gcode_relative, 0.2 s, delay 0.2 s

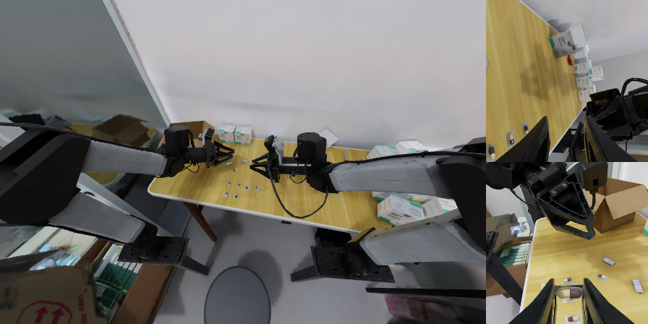R 251 -15 153, 21 94 -25, 96 -25 -11, 25. L 304 80 148, 32 -92 -24, -20 -31 93, 33. Camera -83 -11 553, 65 7 -76, 7 -100 -4

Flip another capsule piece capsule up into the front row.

T1 G91 G1 X-15.4 Y2.0 Z-17.8 A-14.1 B2.4 C2.4 S20.0
T2 G91 G1 X16.2 Y5.2 Z-16.0 A16.0 B-1.3 C-6.8 S34.4
